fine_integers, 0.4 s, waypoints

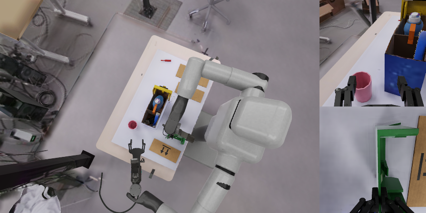R 243 121 100, -14 6 -99, -4 100 7, 3. L 429 260 204, 43 -88 -21, -90 -42 -8, 61. Camera 313 192 1240, 8 -17 -98, -91 -42 0
24317,12050,9969,682,-29993,-978,293,42900,26043,20374,16962,-11575,14463,6087

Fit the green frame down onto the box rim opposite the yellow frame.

24968,11151,15621,197,-29533,-1780,0,42976,25994,20459,16960,-11576,14441,3800
